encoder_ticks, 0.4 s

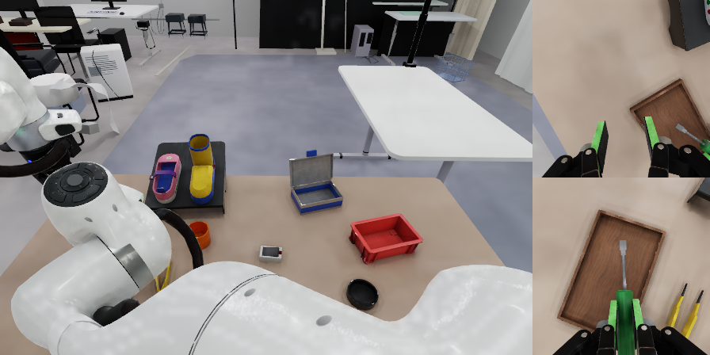R joints 100 53 -49 -77 35 138 18, 373 330 67, 34 26 -90, 57 -82 -2, 19. L joints -36 -12 41 -133 4 129 18, 508 454 125, 8 -8 -99, -21 -98 6, 47. Camera -19 15 599, 79 -1 -61, -1 -100 1
3182,2653,1489,1169,2447,3616,2253,19,1643,1910,2517,540,2094,3511,2251,47

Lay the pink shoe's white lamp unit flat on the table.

3131,2789,1505,1349,2395,3608,2407,0,1688,1937,2526,577,2134,3506,2156,46
